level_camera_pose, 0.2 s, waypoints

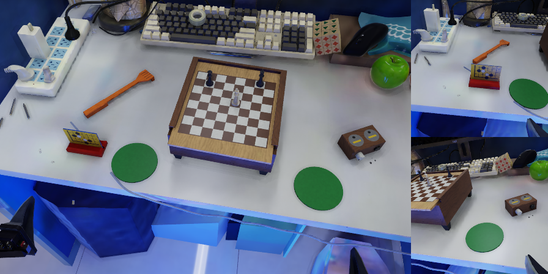R 237 454 132, -10 15 98, 98 17 8, 88. L -299 461 213, 12 25 96, 99 -7 -11, 88. Camera 605, 0 82 58, 100 0 0
R559614283490515598598517508088 L425615303512525596599493489088

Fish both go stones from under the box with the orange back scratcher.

L426616306514529595599495487048
